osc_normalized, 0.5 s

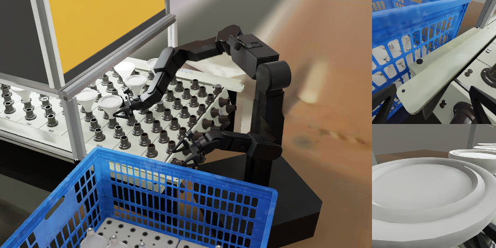R 635 -237 85, 99 -3 -10, -3 -100 0, 94. L 449 228 74, 94 0 -35, 0 -100 2, 99. Camera 880 1477 1156, -29 -77 -56, -94 35 0

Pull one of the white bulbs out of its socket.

[0.062, 0.000, -0.003, -0.006, 0.001, -0.007, -0.78, 0.000, 0.000, 0.000, 0.000, 0.000, 0.000, -0.98]
